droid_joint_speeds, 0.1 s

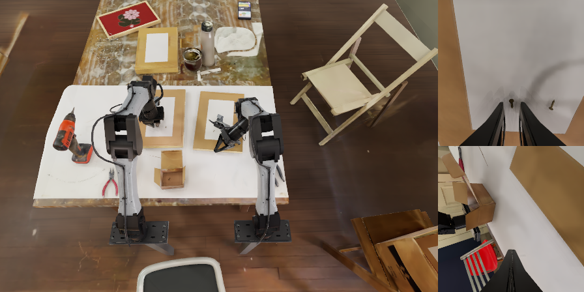R joints 7 132 95 -81 -49 -37, 320 -62 68, -41 71 -58, 30 -49 -82, 0. L joints -2 136 115 -68 0 -8, 461 213 40, 1 0 -100, 9 -100 0, 17. Camera -160 -49 1002, 47 -2 -88, -2 -100 2

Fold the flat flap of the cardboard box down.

[0.00, 0.00, 0.00, 0.00, 0.00, 0.00, 1.00, -0.03, -0.58, -0.38, -0.13, -0.04, -0.01, 0.81]
